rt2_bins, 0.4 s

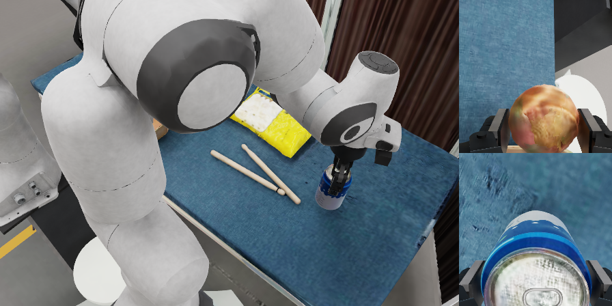R 428 -383 127, -2 -1 -100, -92 -38 2, 63. L 315 86 148, -43 -51 -75, -86 -1 50, 44. Camera -134 -541 889, 47 40 -78, 65 -76 0

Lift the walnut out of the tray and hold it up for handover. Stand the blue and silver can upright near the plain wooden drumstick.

0 91 130 123 129 128 140 185 137 118 138 102 139 138 244
